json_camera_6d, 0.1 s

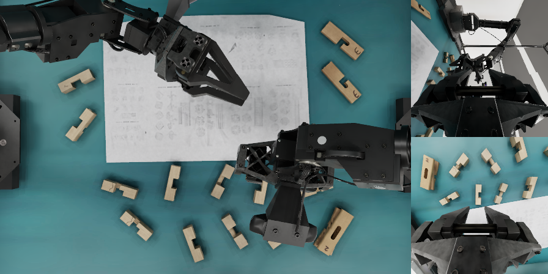R 121 69 618, -4 28 96, -98 -18 2, 41. L 43 -61 469, 87 50 -1, 1 -4 -100, 49. Camera 698, 0 -2 -100
{"right": {"position": [0.121, 0.069, 0.618], "rotation": [-0.178, 0.941, -0.286, -0.983, -0.181, 0.017], "gripper": 0.041}, "left": {"position": [0.043, -0.061, 0.469], "rotation": [0.500, -0.865, 0.033, 0.006, -0.035, -0.999], "gripper": 0.049}}

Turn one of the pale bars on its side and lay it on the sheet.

{"right": {"position": [0.121, 0.069, 0.618], "rotation": [-0.180, 0.941, -0.286, -0.983, -0.182, 0.018], "gripper": 0.040}, "left": {"position": [0.042, -0.061, 0.467], "rotation": [0.499, -0.866, 0.029, 0.001, -0.033, -0.999], "gripper": 0.049}}
